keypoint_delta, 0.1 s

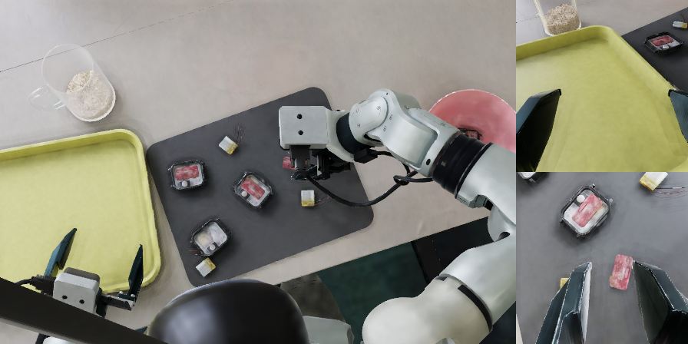R 51 906 185, -57 80 -16, -4 17 98, 29. L -194 906 78, 21 31 93, 97 5 -24, 82. Camera 946, 0 98 19, 100 0 0

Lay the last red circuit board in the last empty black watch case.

R517507493475491534492490524 L500500500
